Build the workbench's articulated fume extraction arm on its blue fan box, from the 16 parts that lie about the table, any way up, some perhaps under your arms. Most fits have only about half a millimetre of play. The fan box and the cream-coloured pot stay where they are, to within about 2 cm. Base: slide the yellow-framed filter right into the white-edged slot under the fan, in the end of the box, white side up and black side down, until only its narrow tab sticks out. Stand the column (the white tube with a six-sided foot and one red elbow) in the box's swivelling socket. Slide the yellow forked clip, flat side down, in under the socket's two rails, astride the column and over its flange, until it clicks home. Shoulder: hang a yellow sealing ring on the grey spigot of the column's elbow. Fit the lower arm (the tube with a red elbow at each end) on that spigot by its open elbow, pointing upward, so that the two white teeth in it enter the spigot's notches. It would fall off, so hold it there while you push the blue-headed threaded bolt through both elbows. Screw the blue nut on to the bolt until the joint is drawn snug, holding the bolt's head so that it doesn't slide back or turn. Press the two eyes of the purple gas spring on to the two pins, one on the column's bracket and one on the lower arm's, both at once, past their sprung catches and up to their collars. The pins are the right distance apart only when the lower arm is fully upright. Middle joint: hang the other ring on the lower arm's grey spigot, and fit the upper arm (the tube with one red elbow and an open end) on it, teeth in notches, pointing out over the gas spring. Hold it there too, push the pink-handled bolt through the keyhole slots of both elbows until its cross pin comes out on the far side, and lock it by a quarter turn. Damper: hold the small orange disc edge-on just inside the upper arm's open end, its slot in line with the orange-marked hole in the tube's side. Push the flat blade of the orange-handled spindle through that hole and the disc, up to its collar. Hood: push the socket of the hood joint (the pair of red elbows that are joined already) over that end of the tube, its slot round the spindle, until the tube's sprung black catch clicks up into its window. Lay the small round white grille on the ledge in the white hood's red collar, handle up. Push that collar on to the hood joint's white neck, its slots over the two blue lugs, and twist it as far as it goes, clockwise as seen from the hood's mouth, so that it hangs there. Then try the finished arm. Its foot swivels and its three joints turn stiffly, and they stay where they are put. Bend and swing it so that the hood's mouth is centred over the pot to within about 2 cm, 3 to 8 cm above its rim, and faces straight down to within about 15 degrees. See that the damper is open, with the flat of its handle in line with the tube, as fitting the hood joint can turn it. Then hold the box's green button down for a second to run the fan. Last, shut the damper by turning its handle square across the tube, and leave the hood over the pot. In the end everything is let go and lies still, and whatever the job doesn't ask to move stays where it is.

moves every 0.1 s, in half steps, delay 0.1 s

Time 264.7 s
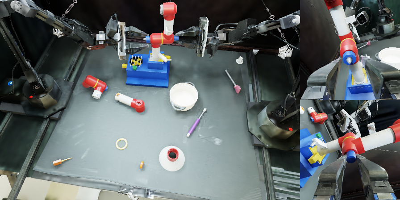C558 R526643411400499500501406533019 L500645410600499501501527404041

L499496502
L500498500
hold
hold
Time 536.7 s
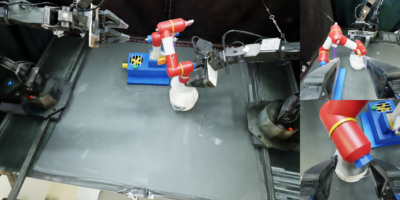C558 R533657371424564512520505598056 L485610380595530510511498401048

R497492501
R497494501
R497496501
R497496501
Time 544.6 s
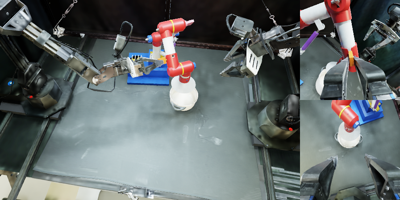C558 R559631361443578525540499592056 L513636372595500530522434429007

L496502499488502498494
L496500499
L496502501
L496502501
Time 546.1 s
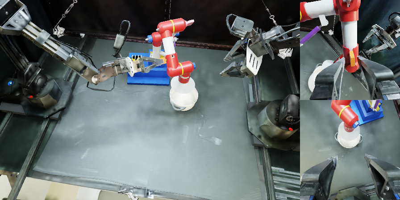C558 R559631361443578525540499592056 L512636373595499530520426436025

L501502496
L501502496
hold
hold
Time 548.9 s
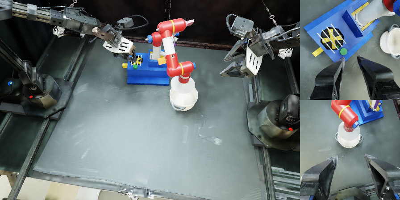C558 R559631361443578525540499592056 L483668403549586513574467441025

L516520514
L509504510
L505494510
L505494508
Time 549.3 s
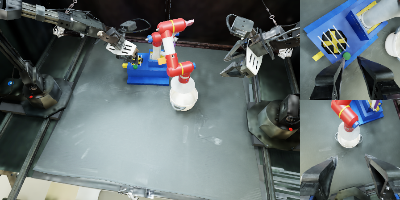C558 R559631361443578525540499592056 L485672404548587514574468441025

L504494508
L504494508
L504494508
L501496504
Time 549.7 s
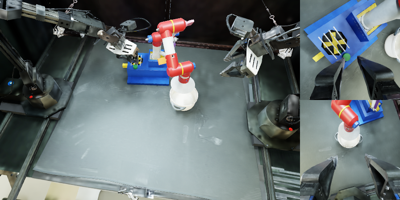C558 R559631361443578525540499592056 L485671405548587514575468442025

hold
hold
hold
L500500500500500500475
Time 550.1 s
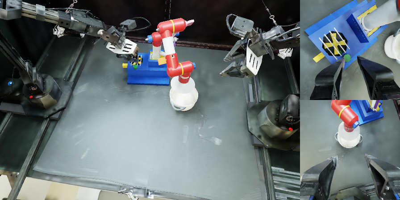C558 R559631361443578525540499592056 L485671405548586514575468443025

L500500500500500500475
L500498500500500500488
hold
hold
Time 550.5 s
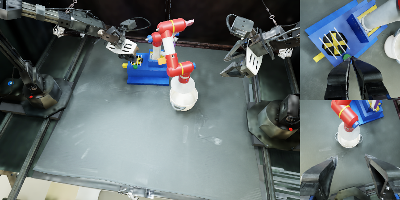C558 R559631361443578525540499592056 L485671405548587514575468443000

hold
L502508501
L501516503
L503522503
L497526501501498503500
L495526502
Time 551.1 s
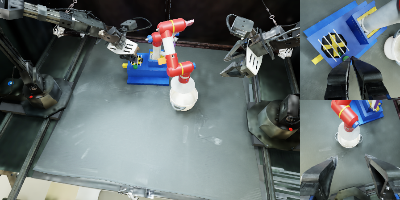C558 R559631361443578525540499592056 L486672406549586515575467443000

L492524497
L493524495
L493522495
L493522495
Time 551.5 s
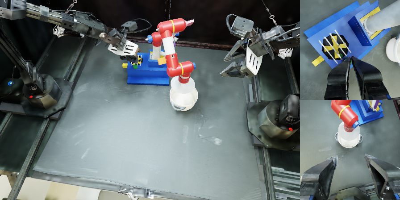C558 R559631361443578525540499592056 L487674407549586516576467444000

L491522495
L491524495
L491520495
L491516495
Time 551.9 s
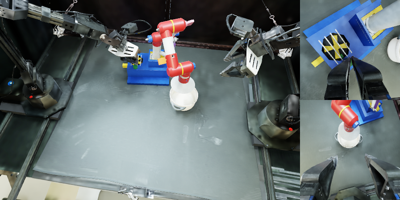C558 R559631361443578525540499592056 L487676406549586516576467444000

L491514495
L491514495
L491514495
L495508496
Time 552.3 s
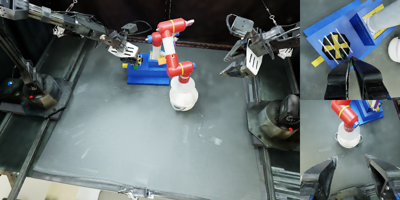C558 R559631361443578525540499592056 L486676406549586516576467444000

L495508496
L497504497
L499504497
L499502497
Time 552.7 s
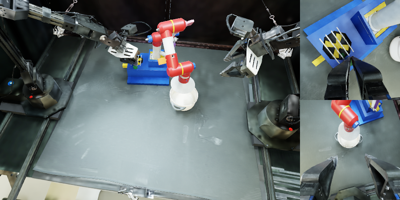C558 R559631361443578525540499592056 L486677406548586516576468444000

hold
hold
hold
hold
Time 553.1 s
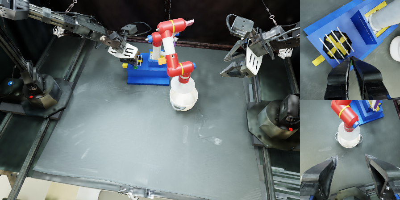C558 R559631361443578525540499592056 L486677406548586516576468444000

hold
hold
hold
hold
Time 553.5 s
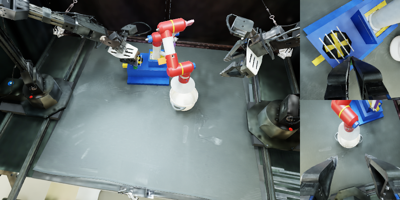C558 R559631361443578525540499592056 L486677406548586516576468443000

hold
hold
hold
hold
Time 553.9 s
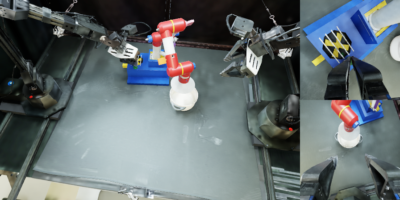C558 R559631361443578525540499592056 L486677406548586516576468443000

hold
hold
hold
hold
